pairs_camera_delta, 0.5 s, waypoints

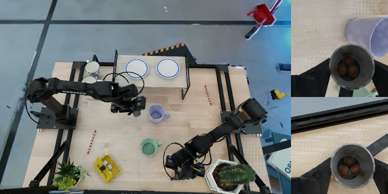R 177 390 915, -16 86 48, -97 -23 8, 45. L -51 67 938, 48 39 78, 87 -14 -47, 45. Camera 1026, 0 -40 -92

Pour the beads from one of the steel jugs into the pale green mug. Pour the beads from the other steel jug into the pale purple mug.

R: position x=-1 y=+0 z=+0 rotation rx=+0.5 ry=+0.1 rz=+0.1 grip=-45 | L: position x=+122 y=+20 z=-28 rotation rx=-8.5 ry=+2.1 rz=-2.5 grip=-45
